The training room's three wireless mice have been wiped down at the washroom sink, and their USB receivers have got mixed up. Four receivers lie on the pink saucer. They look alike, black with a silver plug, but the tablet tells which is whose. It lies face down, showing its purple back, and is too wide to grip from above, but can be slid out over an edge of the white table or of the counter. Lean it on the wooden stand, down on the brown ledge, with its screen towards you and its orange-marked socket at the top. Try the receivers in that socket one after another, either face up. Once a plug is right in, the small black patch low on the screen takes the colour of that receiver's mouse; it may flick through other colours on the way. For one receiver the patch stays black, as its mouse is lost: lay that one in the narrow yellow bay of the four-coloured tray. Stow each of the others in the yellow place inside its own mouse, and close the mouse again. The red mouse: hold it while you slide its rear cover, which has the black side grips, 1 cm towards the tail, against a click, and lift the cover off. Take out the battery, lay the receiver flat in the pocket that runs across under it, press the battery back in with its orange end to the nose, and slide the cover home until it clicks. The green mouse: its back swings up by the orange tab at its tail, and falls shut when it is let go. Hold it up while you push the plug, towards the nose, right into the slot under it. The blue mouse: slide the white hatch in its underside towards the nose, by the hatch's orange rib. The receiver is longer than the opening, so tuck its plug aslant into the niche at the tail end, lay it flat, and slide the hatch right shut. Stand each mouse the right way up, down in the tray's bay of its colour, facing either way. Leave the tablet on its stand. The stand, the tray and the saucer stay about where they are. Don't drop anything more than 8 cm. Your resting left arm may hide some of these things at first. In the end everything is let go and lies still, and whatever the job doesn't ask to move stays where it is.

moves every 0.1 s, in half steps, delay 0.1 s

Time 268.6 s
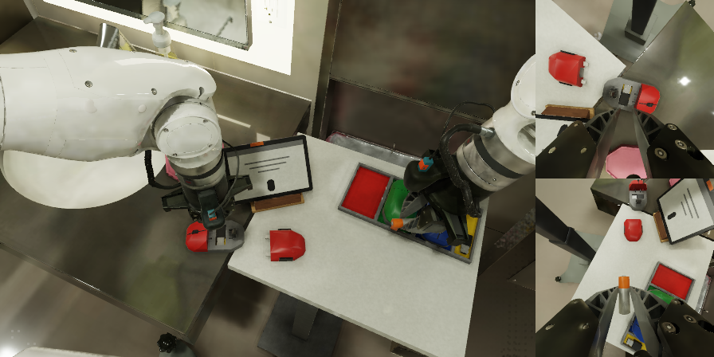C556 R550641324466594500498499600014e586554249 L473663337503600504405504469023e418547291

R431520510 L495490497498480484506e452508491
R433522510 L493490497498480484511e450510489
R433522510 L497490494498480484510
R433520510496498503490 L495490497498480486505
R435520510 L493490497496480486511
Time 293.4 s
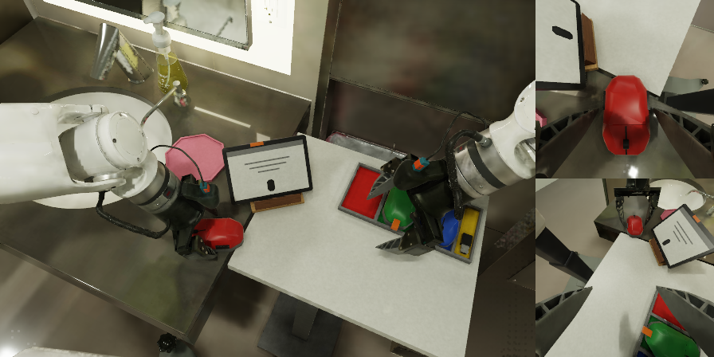C556 R541644326442582498496500600085e594573250 L472674335540592502504501400085e390564289

L500502500500500500460
L500502500500500500460
L500502500500500500460
L500502500500500500460
L500502498500500500460
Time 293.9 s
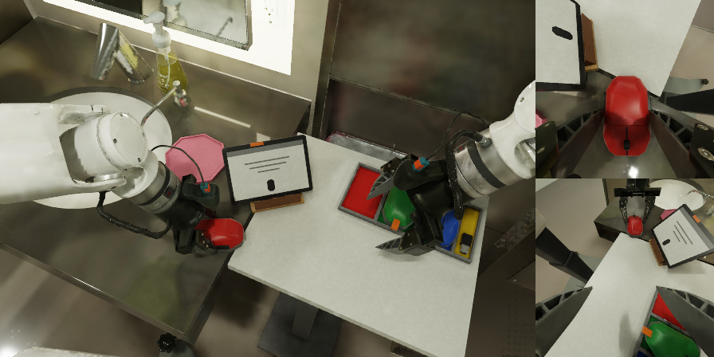C556 R541644326442582498496500600085e595573250 L472674335540592502504501400062e390564289

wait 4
R525502488502502486500 L502470500498498500490
R547506477504504471500 L504442501
R534500483503504479500 L509446507
R526500484502502484500 L532466513502488500490
R538504480503504479500 L555474518500478502490
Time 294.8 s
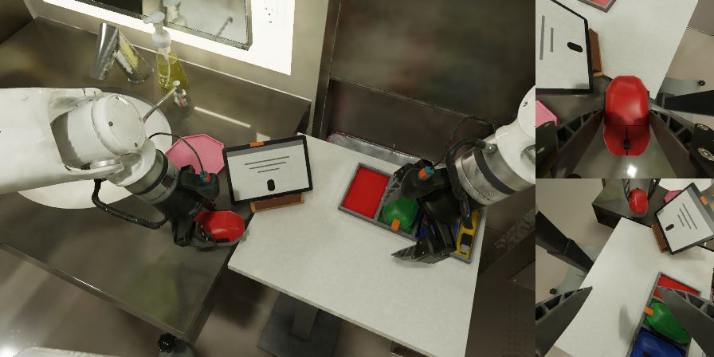C556 R548645322455589501498498600085e596572245 L473667335540592503507500400062e391561288

R539502478503504477500 L570470520500480502490
R537502478503504477500 L568476524500478502490
R539502478505504477500 L569478526500476502490e547502529
R539504476505504477500 L568480524500476502490
R520502487502502488500e498484484 L543486516500488500490
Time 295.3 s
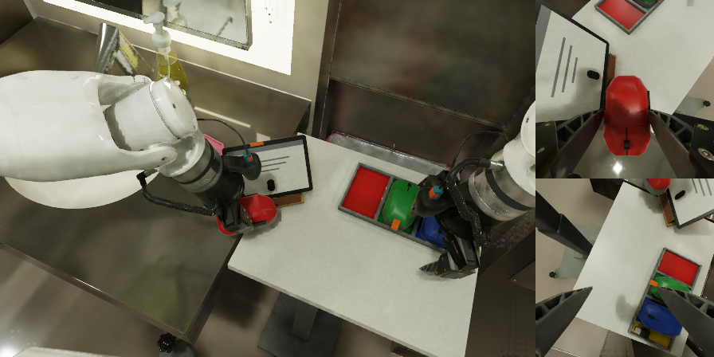C556 R559646317475597506502495600085e598571238 L490662340535593510529499404062e402560294

R520502487502502488500e496480484 L542486514502488500490
R538502482503504477500 L556486522500478502490e563480513
R539502478502504475500 L572482522500476502490e579476513
R539502478505504477500 L565482533504474501490
R539502478505506477500 L565484531504474499490
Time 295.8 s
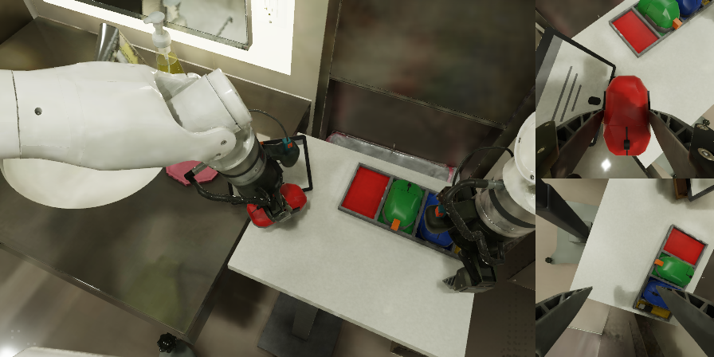C556 R567647313493599509503491600085e598569233 L504660345531594516546500411062e417558298

R537502478503504477500 L568488524502476500490
R520502487502502488500e496484486 L569488526502476500490
R503500495e493478493 L571490528502476498490
L567490529504476497490
L567492529504474497490e578506495
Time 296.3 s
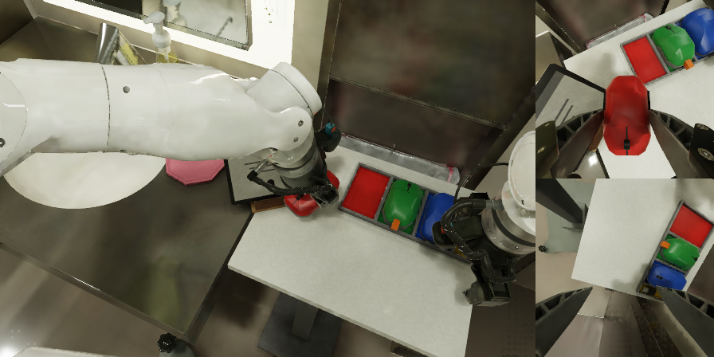C556 R573647310505599511505489599085e598568229 L521658350526594523565501424062e436558300

L569494528504474497490
Re490476499 L565496529504476497490
Re488470500 L563498529504474497490
R504498499 L567498531504474497490e561558505
L567498527503476495490e555570506
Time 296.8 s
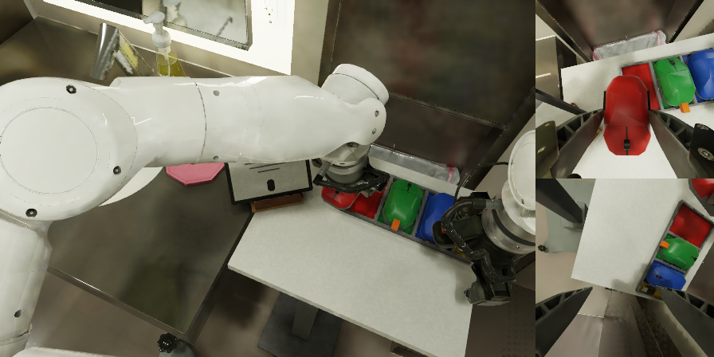C556 R573647310505599511505489599085e597564228 L538659356521593531581502441062e455564299

L558510520503480493490
Re488472500 L545518516503484495490
Re486468500 L530518514502488498490
L520510513502490498490e516548502
L508510511e499546510
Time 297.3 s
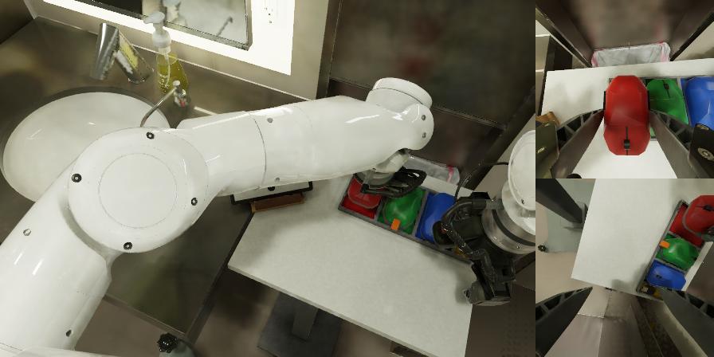C556 R573647310505599511505489599085e595561228 L549663360518591536589502454062e467577298

L506516499
L502512500
Re486474502 L501508504
Re486474502 L501508504e495526507
L501508504e495530507
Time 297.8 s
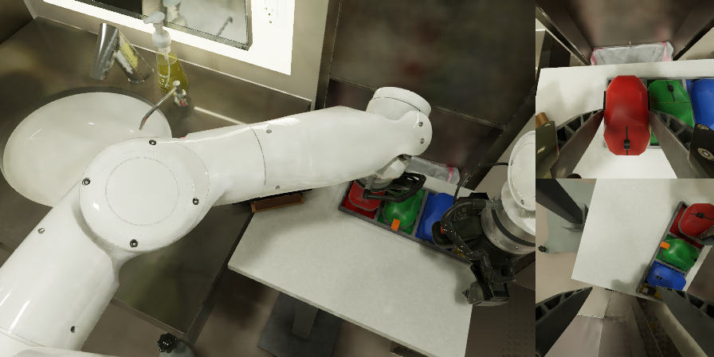C556 R573647310505599511505489599085e594559228 L550667361517591537589501455062e467583299

L504510497
L504506499
hold
Re492486501 L503498504
Re494488501 L503496504
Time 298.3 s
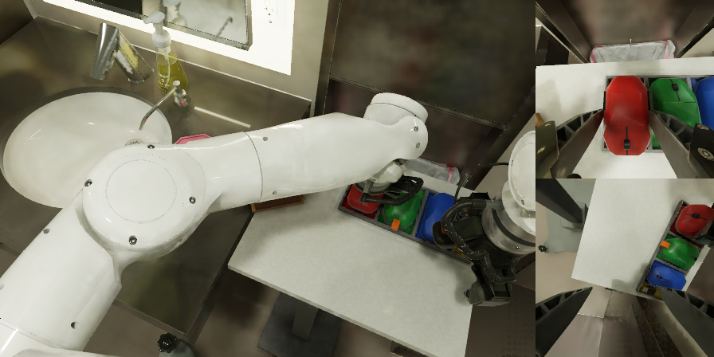C556 R573647310505599511505489599085e594558228 L550670360518592536589501455062e466587300

L500496502
L500496502
L502496502
L501496504
L500496502
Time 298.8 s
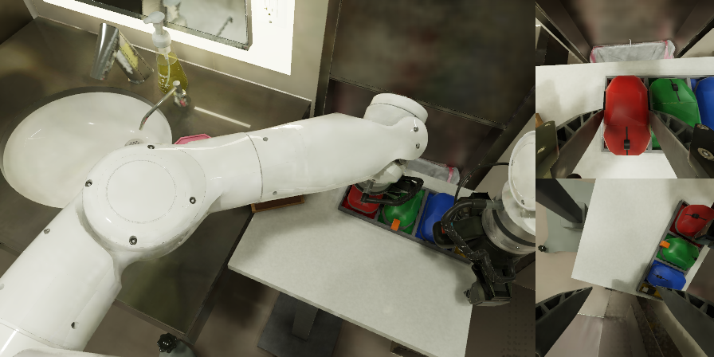C556 R573647310505599511505489599085e593557228 L550670360518591536589501455062e466587300

hold
hold
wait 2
L500504500498502500490
L498508500
L498514500
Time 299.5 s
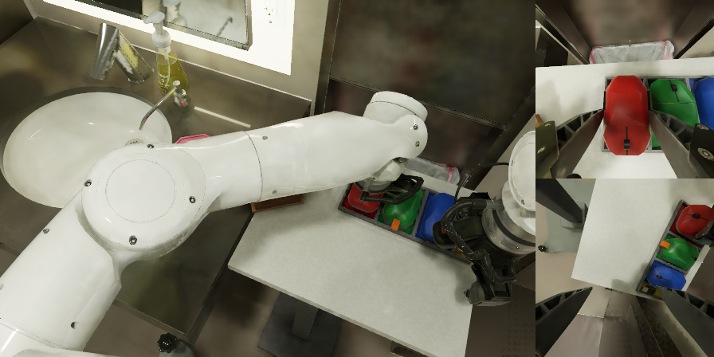C556 R573647310505599511505489599085e593557228 L550669361518592536589500454062e466587300

L500518498
L500512498
L500512500
L500516500e506520497
L500514498e504518499
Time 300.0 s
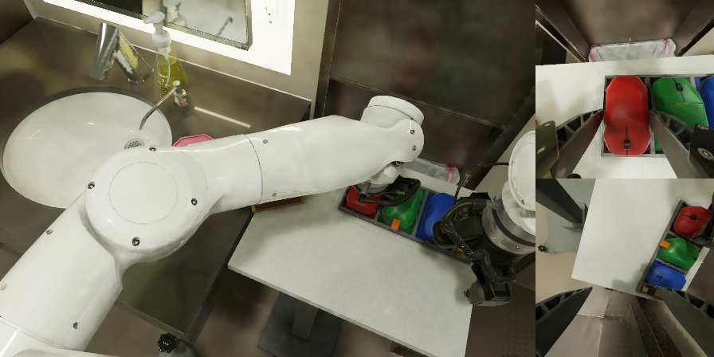C556 R573647310505599511505489599085e593557228 L550672361518591536589501454062e466589300

L501506496
hold
hold
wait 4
L500502498498500502514
L500502498498500502506
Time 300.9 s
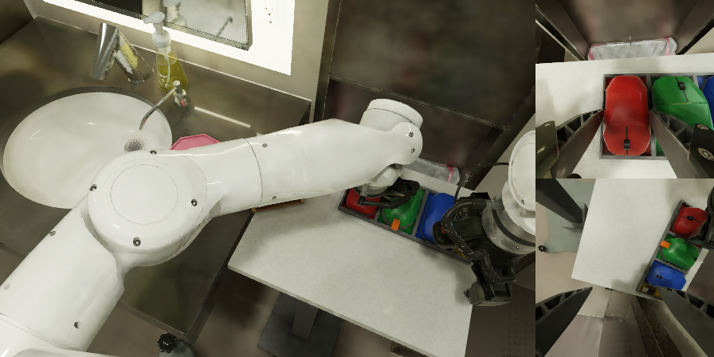C556 R573647310505599511505489599085e593557228 L550673361518592536589501454062e466590300

hold
hold
hold
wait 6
L495474491
L491448481
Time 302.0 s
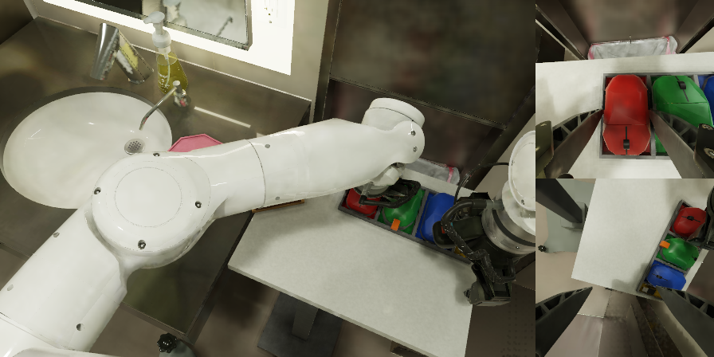C556 R573647310505599511505489599085e593557228 L549673360517592535589501455067e466590300

L493426483
L495424481
L496418486e477478507
L498416488e483484507
L505450491
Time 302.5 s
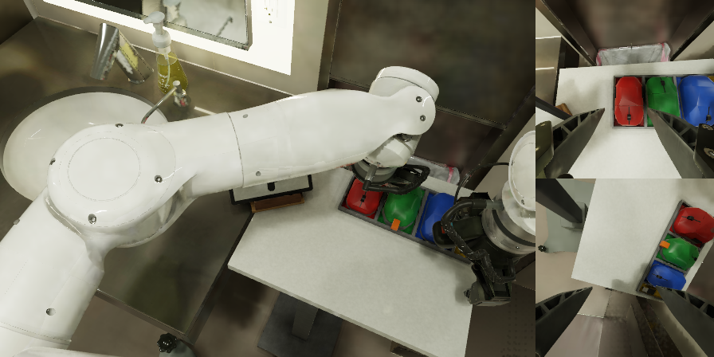C556 R573647310505599511505489599085e593557228 L546655356516592535589502455067e461582302

L506482497
hold
hold
hold
hold
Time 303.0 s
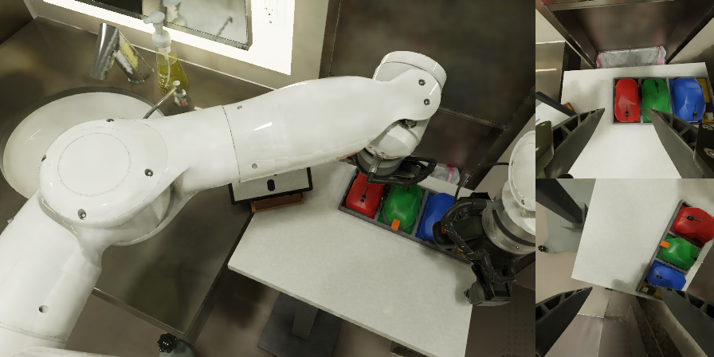C556 R573647310505599511505489599085e593557228 L547651355517592535589501454067e460581302

hold
hold
hold
hold
hold
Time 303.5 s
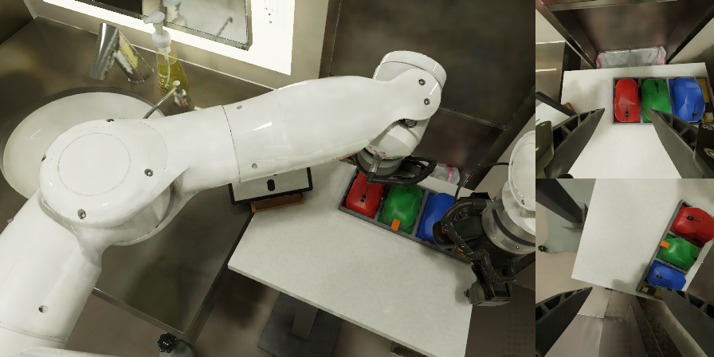C556 R573647310505599511505489599085e593557228 L547651355517592535589501454067e460581302

hold
hold
hold
hold
hold
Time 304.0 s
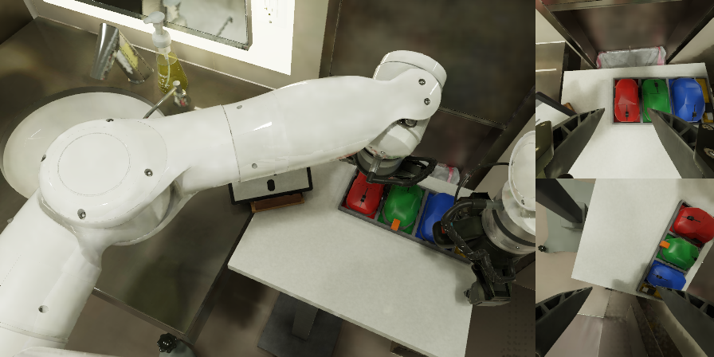C556 R573647310505599511505489599085e593557228 L547651355517592535589501454067e460581302

done
